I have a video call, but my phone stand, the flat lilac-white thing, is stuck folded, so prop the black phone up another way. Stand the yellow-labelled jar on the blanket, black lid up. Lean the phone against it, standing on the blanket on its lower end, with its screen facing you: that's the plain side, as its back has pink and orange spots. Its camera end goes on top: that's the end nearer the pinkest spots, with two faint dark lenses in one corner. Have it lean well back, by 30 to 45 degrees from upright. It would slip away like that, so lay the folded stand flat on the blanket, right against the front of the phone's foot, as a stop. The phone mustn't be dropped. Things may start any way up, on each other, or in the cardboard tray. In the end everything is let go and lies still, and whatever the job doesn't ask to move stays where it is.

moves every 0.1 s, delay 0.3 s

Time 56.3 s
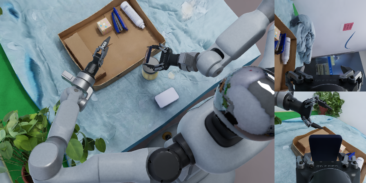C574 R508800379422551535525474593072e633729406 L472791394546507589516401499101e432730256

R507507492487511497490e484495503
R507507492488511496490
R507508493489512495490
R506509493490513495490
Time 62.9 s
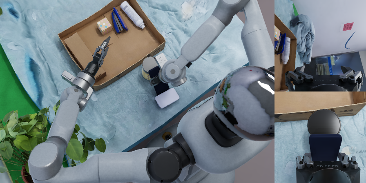C574 R525847368487596524587499550072e593733407 L472791394546507589516401499101e432730256

R500500499500500500506
hold
hold
hold
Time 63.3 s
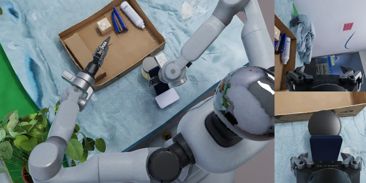C574 R525847368486596524587500549091e593733407 L472791394546507589516401499101e432730256

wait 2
R501497500
R501495499
R501485498e506497501
R502477497e508494502
R505469497499500500511
R509464499500500500511
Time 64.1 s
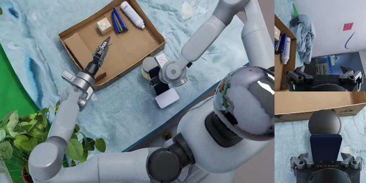C574 R526844367487596524587499549091e595732407 L472791394546507589516401499101e432730256

R517460507501500501508
R525460511
R528462515e554486500
R527465515e554490497
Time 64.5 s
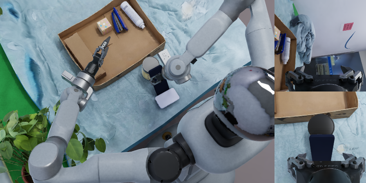C574 R529833367488596523587499549100e601727408 L472791394546507589516401499101e432730256

R520475510
R512483507
R506492504
R501497502
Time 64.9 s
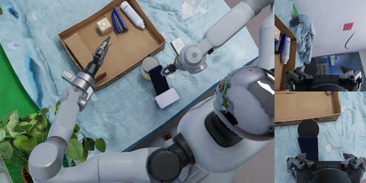C574 R541818373487596523587500549101e619721408 L472791394546507589516401499101e432730256

hold
hold
hold
hold
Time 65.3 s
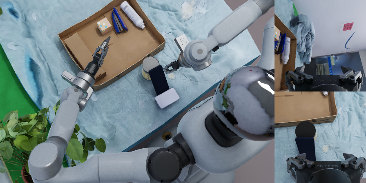C574 R542816373487596524587500549101e624720407 L472791394546507589516401499101e432730256

hold
hold
hold
hold
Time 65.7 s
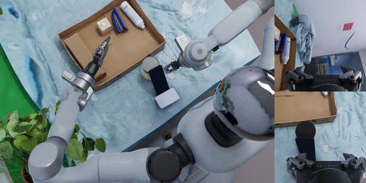C574 R542816373487596524587500549101e624720407 L472791394546507589516401499101e432730256

hold
hold
hold
hold
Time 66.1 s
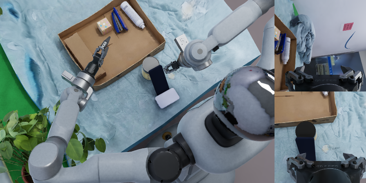C574 R542816373487596524587500549101e624720407 L472791394546507589516401499101e432730256

done
